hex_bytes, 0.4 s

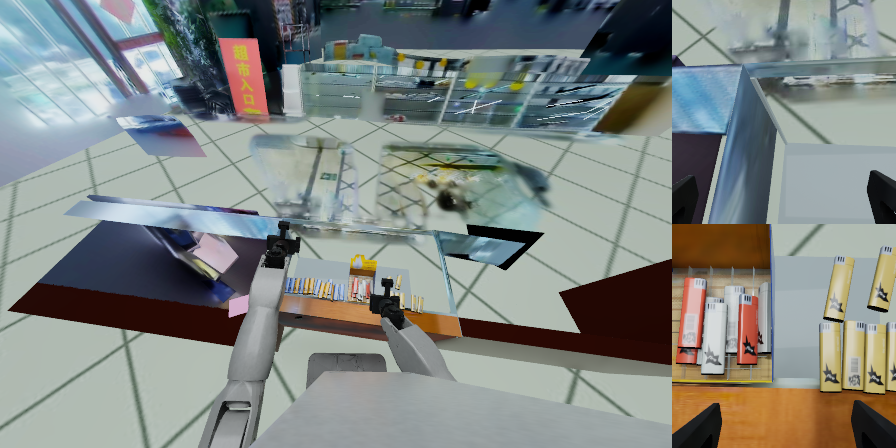R 191 849 209, 6 85 53, 99 0 -11, 68. L -229 726 439, -8 61 79, 99 17 -3, 89. Base. Camera 1003, -1 81 58, 100 1 0

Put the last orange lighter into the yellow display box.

done
